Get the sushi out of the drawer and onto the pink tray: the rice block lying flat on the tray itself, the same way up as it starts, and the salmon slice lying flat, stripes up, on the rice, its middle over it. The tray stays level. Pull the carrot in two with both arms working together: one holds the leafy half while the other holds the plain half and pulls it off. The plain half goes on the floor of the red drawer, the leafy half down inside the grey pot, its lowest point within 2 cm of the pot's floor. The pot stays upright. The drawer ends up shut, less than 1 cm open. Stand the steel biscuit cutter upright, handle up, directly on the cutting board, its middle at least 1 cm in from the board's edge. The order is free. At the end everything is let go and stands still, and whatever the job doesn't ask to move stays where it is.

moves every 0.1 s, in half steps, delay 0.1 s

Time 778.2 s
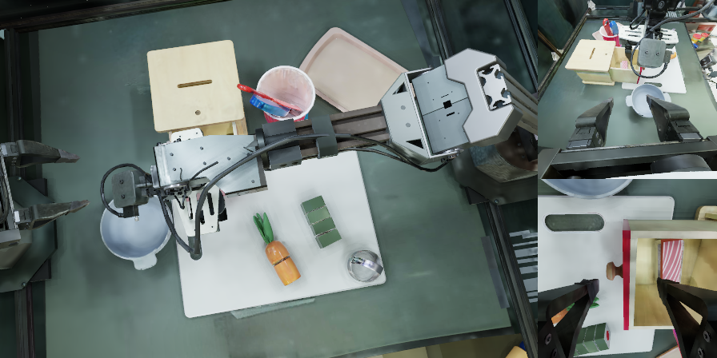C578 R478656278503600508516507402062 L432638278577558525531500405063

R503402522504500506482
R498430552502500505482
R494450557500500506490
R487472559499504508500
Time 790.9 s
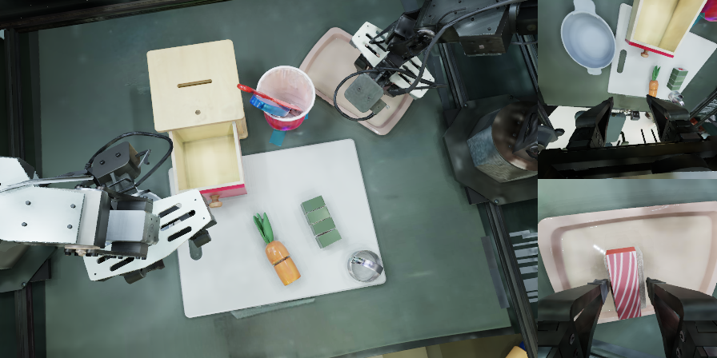C578 R550671333489599509575514435039 L470638252512599495589491545063

R506520496 L491516495499498502500
R506520496 L491516495
R507520498 L489516494499496502500
R505518498 L489514494
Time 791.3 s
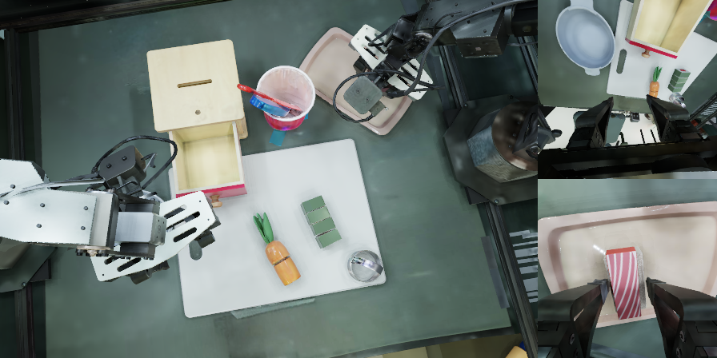C578 R550672333489599509575514435039 L471642252512599495588492547063

R505514498 L489508494
R506514496 L489502494
R506512496 L489500494
R506512496 L489500494
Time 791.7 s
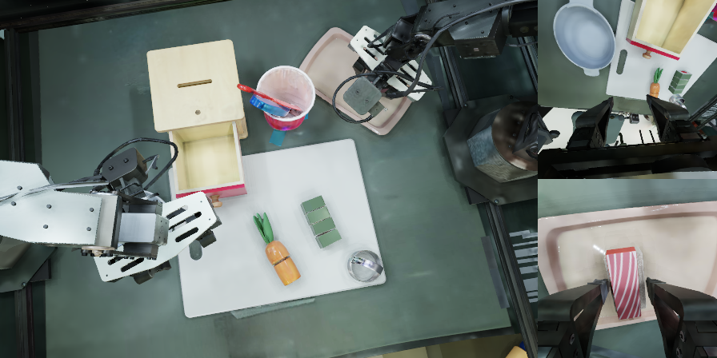C578 R550673333489599509575514435039 L471643252512599495588492548063

R506512496 L489498494
R505510498 L489496494
R506510496 L489496494
R505510498 L489496494
R505510498 L489496494
R505510498 L489496494
R505510498 L489496494
R505510498 L489496494
R505508498 L491496495
R503504497 L491496497
R503504497 L491496497
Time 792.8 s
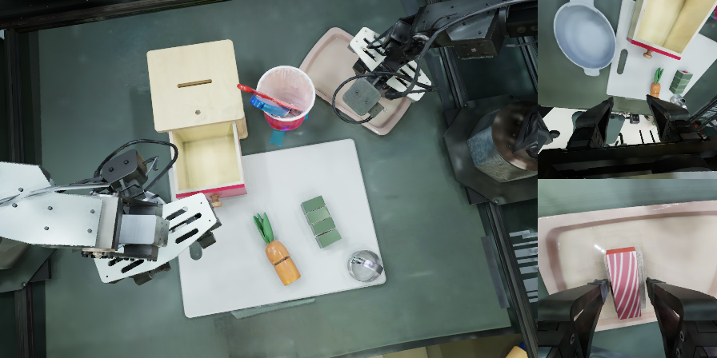C578 R550674333490599508575513435039 L470643252511599495588492548063

R501504498 L494494498
R501504498 L494492498
R503504499 L494492498
R501504496 L496492499
R503504499 L496492499
R501504496 L496492499
L496492499
L494494498
R503504499 L497494497
R503504499 L497496497
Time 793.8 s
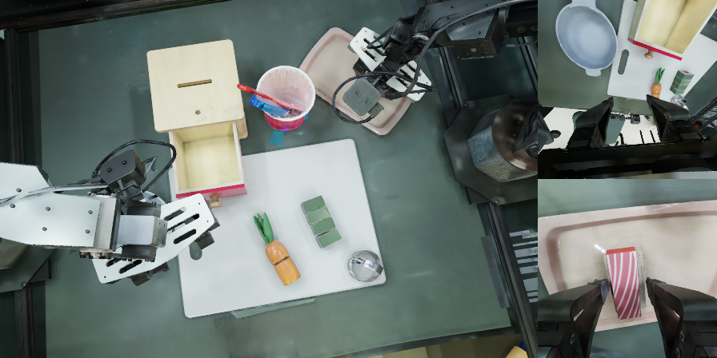C578 R550674333490599508575513435039 L470643252511599495588492548063

L498496499
R503504499
L498496499
hold
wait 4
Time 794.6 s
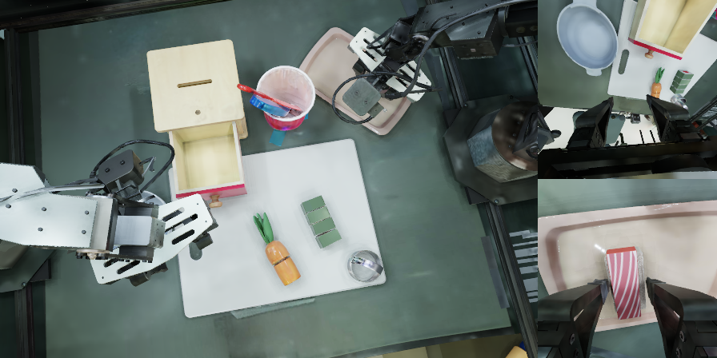C578 R550674333490599508575513435039 L470643252511599495588492547063

hold
R503502499501500498514
R501502498501500498512
R501500498500500500507
hold
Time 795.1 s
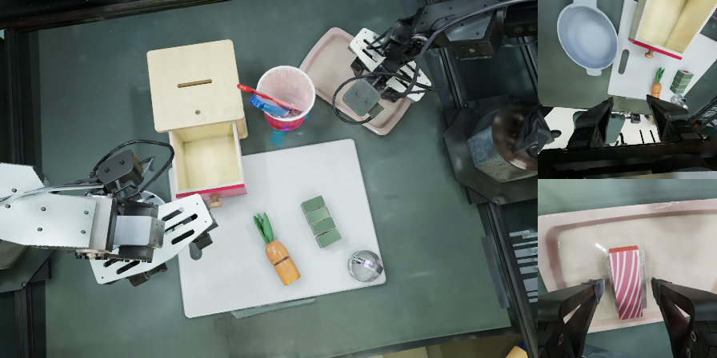C578 R551675333491599508575512435050 L470643252511599495588492547063

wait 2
R498470499
R498440499
R491420490504496501500
R483412483506492502500
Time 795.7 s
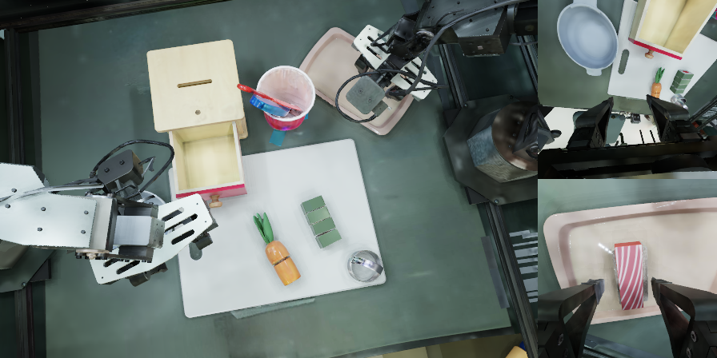C578 R552668332492599508575511435050 L470643252511599495588492547063

R483432481504490501500
R479446463506484502500
R475454444510480501500
R470454430513472500500
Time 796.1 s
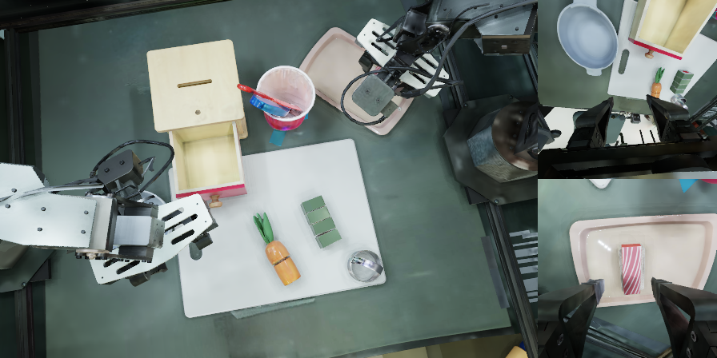C578 R551659326493599510580511441050 L470643252511599495588492547063

R475466451508480501500
R477468451508480501500
R475464444510480501500
R469458425510472501500
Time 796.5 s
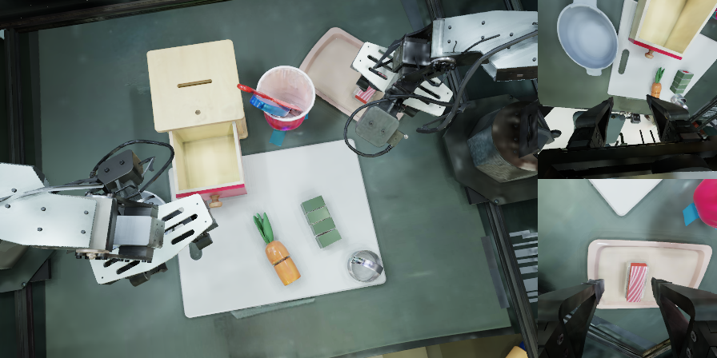C578 R549655316494599514587512452050 L470643252511599495588492548063

R476468447508480503500
R476470447508480503500
R473470439510478501500
R469466421510472501500
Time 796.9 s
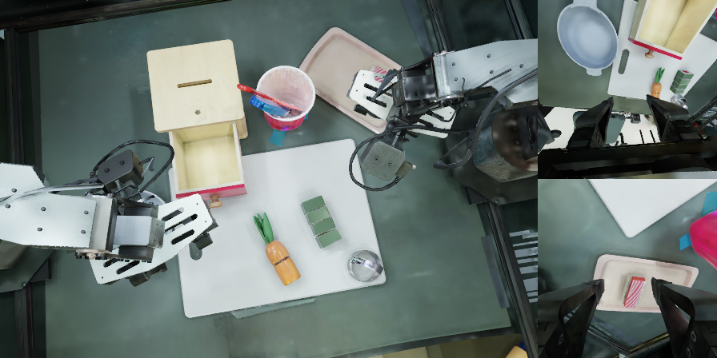C578 R546651306493598518593513464050 L470643252511599495588492548063

R476476443506480500500
R478480443506480500500
R474482436508478501500
R472482418511472500500
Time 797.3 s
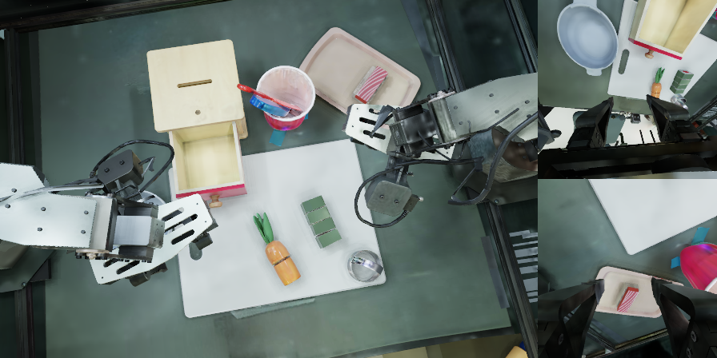C578 R543649296493597522597512478050 L470643252511599495588492548063

R476484441506480500500
R476486441506482500513
R473486433508480503513
R473486416508472501507
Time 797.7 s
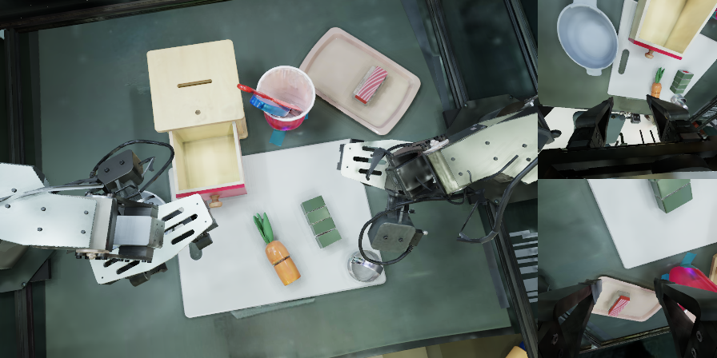C578 R540648286492596526599511490062 L470643252511599495588492548063

R480486438506480502500
R479486439506480502500
R476486430508478501500
R474486412509472499500
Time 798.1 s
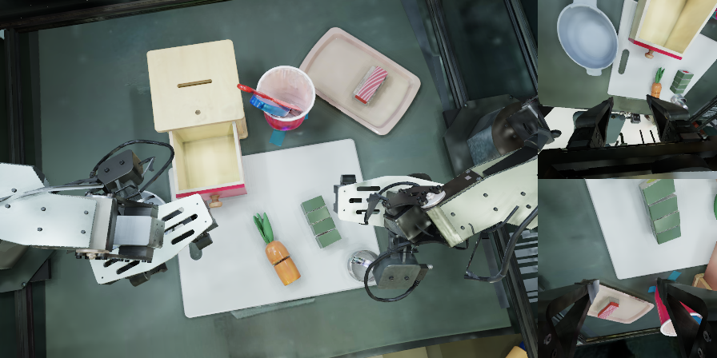C578 R538647275490595530600509504062 L470643252511599495588492548063

R480486438506480502500
R480486438504480501500 L520506498
R476486430506478500500 L539510497
R476486413509472499500 L558512497
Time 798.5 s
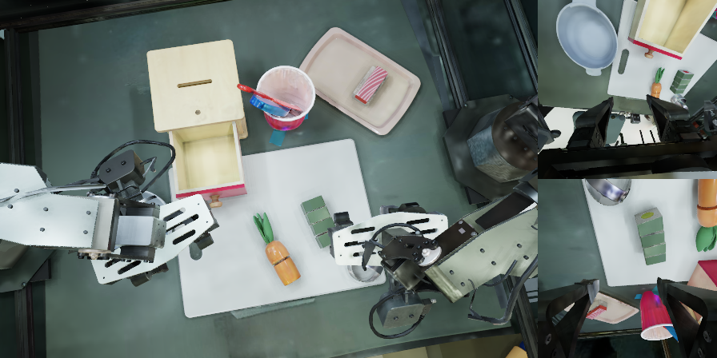C578 R535647264489594533598506516062 L472644252511599495588493547063

R483486435506480502500 L543508498
R478488437504480501500 L551508499
R468488429504476501500 L567512496
R464488417506472500500 L580516497
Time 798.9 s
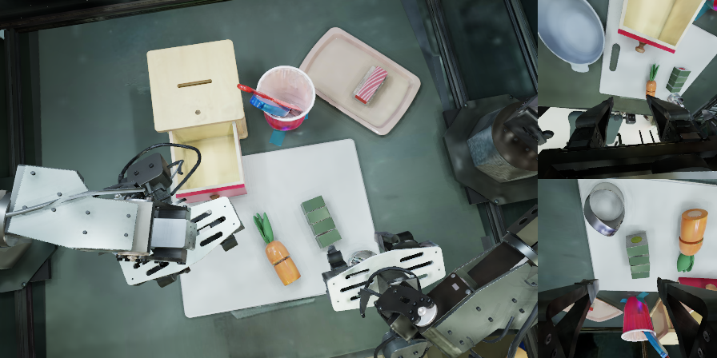C578 R532647253486593535596503529062 L481645251511599495588492547063

R477486439504482501500 L554510496
R464496451504486501500 L554512502
R444504455503484503500 L564516506
R433510449503482503500 L574522512
